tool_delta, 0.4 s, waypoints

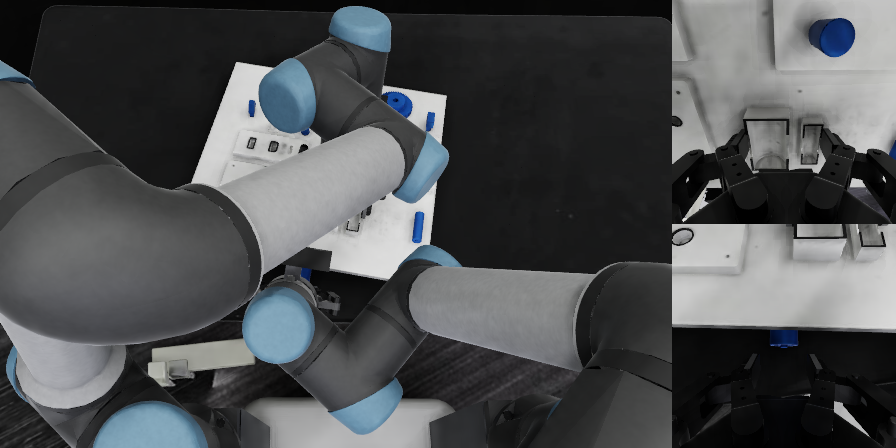R -47 924 243, 2 93 38, 99 4 -15, 47. L 18 889 370, -8 89 -45, 98 -1 -18, 69. Camera 971, 1 93 36, 100 -1 0

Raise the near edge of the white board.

R498502470504502499538 L500500501500500500460
